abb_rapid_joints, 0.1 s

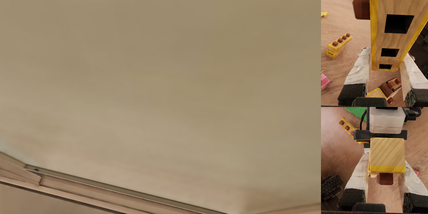R joints 62 90 -30 -37 -24 -20, 184 -46 286, 1 52 -85, 71 -61 -36, 31. L joints -34 138 -105 39 -61 101, 129 -51 190, -61 -78 12, -70 61 37, 31. Camera 521 97 952, -45 -9 -89, -19 98 0
T_ROB_R: MoveAbsJ [61.6,90.3,-29.6,-37.2,-24.4,-19.6], vmax, fine, tool0;
T_ROB_R: g_MoveTo 31.4;
T_ROB_L: MoveAbsJ [-33.7,138.4,-104.9,38.5,-61.3,100.8], vmax, fine, tool0;
T_ROB_L: g_MoveTo 31.3;

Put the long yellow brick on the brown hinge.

T_ROB_R: MoveAbsJ [61.6,90.4,-29.6,-37.3,-24.4,-19.6], vmax, fine, tool0;
T_ROB_R: g_MoveTo 0.0;
T_ROB_L: g_MoveTo 0.0;
